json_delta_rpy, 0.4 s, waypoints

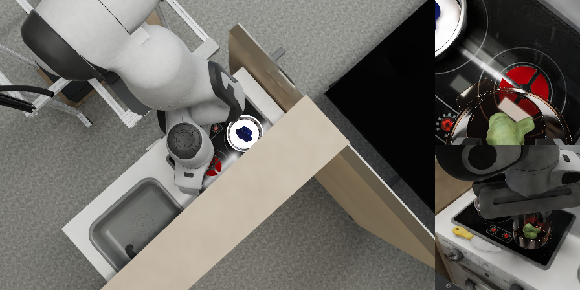R 364 -39 59, 11 -2 -99, 61 -79 8, 34. Camera 418 -10 1217, -4 2 -100, 67 74 -1

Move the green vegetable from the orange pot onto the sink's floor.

{"arm": {"position": {"x": 3.0, "y": -1.7, "z": -25.8}, "rotation": {"roll": 0.1, "pitch": 0.7, "yaw": 0.0}, "grip": 0.45}}
